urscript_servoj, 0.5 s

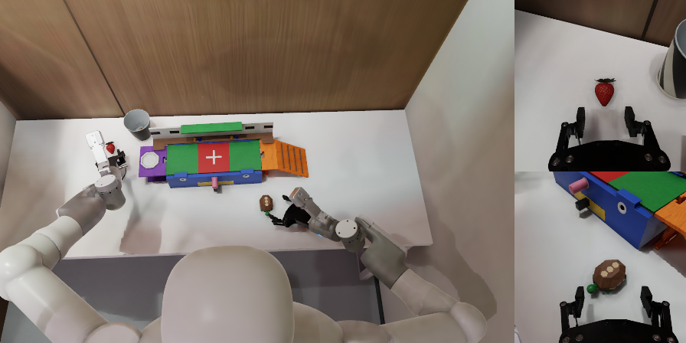R joints 22 66 -49 -110 51 16 13, 434 -124 50, 53 68 -50, 79 -61 0, 70. L joints -86 51 121 -77 -120 -7 35, 634 425 44, 77 28 -58, 35 -94 0, 49. Camera 1 -25 1228, 43 -2 -90, -3 -100 1
servoj([0.3771, 1.1475, -0.8593, -1.9220, 0.8905, 0.2727, 0.2343]) # right
rq_move(0) # right
servoj([-1.5012, 0.8870, 2.1153, -1.3443, -2.0979, -0.1184, 0.6086]) # left
rq_move(77) # left

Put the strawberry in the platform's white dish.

rq_move(2) # right
servoj([-1.4616, 0.8222, 2.1063, -1.2174, -2.1209, -0.1049, 0.5512]) # left
rq_move(73) # left
